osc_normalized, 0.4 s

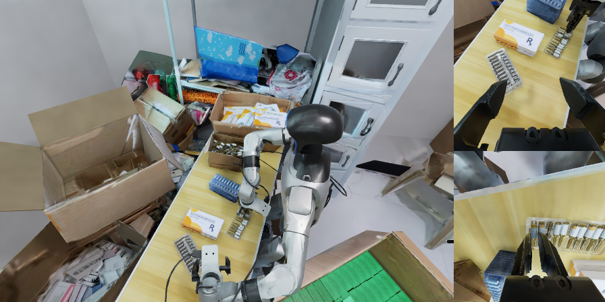R 155 30 28, -6 -10 -99, 18 98 -11, 9. L 214 285 115, 24 -68 -69, -94 -35 2, 82. Camera 92 515 920, 21 -65 -74, -95 -31 0

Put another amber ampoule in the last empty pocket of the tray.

[0.000, 0.000, 0.000, 0.000, 0.000, 0.000, 0.41, 0.000, 0.000, 0.000, 0.000, 0.000, 0.000, -1.00]
